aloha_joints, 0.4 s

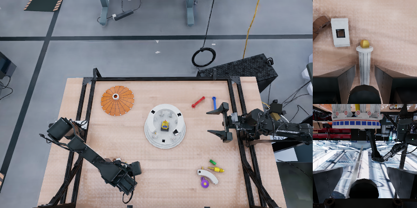R joints -7 0 2 -1 -5 0, 13 -221 209, 3 100 1, -100 3 -1, 80. L joints -38 112 66 -42 -9 38, -192 178 17, 10 -13 -99, 24 -96 15, 32. Camera -265 1 1040, 41 3 -91, 1 -100 -2
[-0.669, 1.946, 1.150, -0.731, -0.152, 0.667, 0.40, -0.116, 0.000, 0.033, -0.018, -0.079, -0.001, 1.00]

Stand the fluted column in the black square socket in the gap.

[-0.667, 1.948, 1.152, -0.735, -0.151, 0.675, 0.00, -0.116, 0.000, 0.033, -0.018, -0.079, -0.001, 1.00]
